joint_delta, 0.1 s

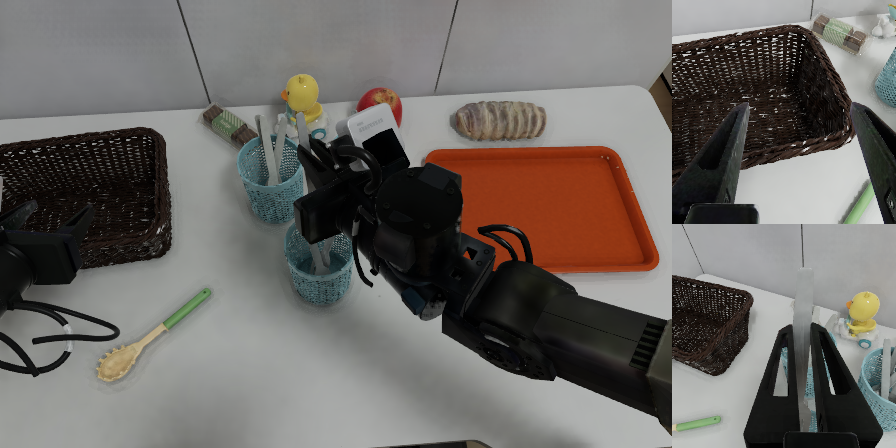R joints 50 100 -67 -22 -19 11, 335 -3 272, 86 49 -14, 49 -87 -9, 9. L joints -9 77 -49 0 0 0, 329 274 207, 89 -16 -43, -17 -98 0, 59. Camera 30 -2 661, 49 -4 -87, -8 -100 0

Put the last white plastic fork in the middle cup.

R506509588409497501491 L500500500500500500501
